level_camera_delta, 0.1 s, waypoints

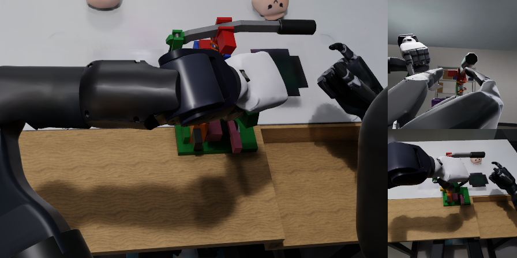R 313 536 511, -78 -61 -10, -8 -6 100, 30, tips -4 95 168, -4 143 185, -16 93 120, -33 96 122, -55 97 120. L 150 533 381, -11 97 22, 92 1 40, 17, tips 0 114 157, 0 155 167, 8 104 106, 27 105 107, 46 109 110. Camera 849, 11 83 54, 99 -13 0

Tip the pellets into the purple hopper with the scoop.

R500501500500500501506t500501500i500499500 L507505502494500497483t500500500i500500500
